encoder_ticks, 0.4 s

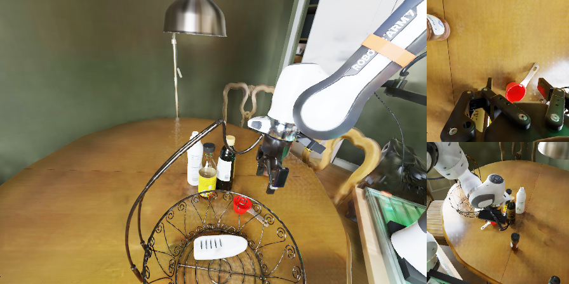R joints 12 2 -6 -154 18 157 -49, 418 47 91, 2 10 -100, -62 78 7, 81. Camera 364 487 461, 42 -76 -50, -85 -52 6
2182,2066,1983,301,2250,3833,1495,81

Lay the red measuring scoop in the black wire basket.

2200,2080,1984,313,2217,3855,1793,80
